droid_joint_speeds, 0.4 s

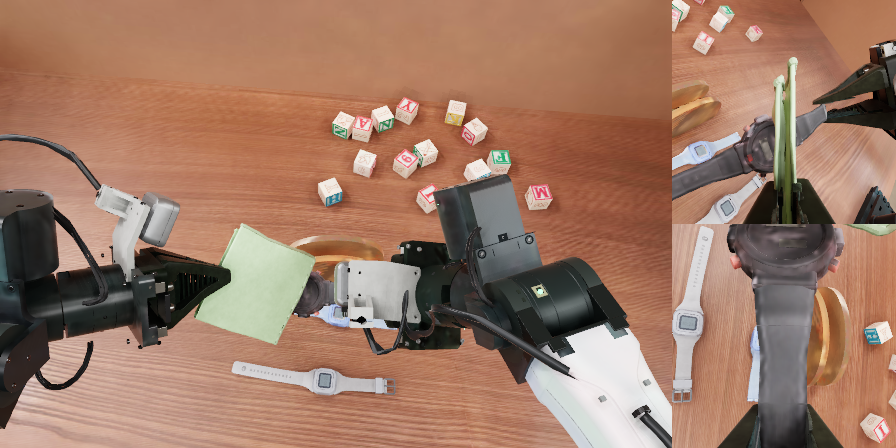R joints 24 79 70 -49 -19 -71, 292 -56 223, 31 50 -81, 92 7 39, 18. L joints -1 60 51 -32 53 -5, 266 112 283, 45 -81 -38, -56 -58 59, 5. Camera 40 -17 805, 50 3 -87, 10 -99 2

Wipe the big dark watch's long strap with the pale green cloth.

[0.00, 0.00, 0.00, 0.00, 0.00, 0.00, 1.00, 0.00, 0.01, 0.01, -0.02, 0.01, 0.02, 1.00]
